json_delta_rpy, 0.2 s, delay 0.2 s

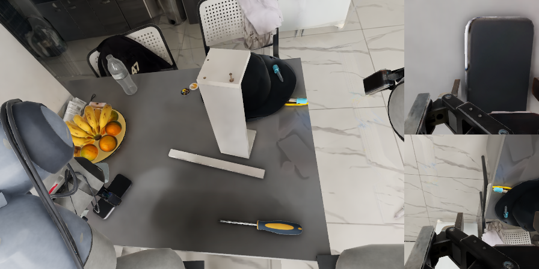R 346 -323 385, 45 0 -90, 1 100 0, 88. L 302 514 6, 0 0 -100, 54 84 0, 88. Camera -12 -15 868, 52 17 -83, -2 -98 -21

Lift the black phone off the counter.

{"left": {"position": {"x": -0.3, "y": 0.0, "z": 0.4}, "grip": 0.54}}
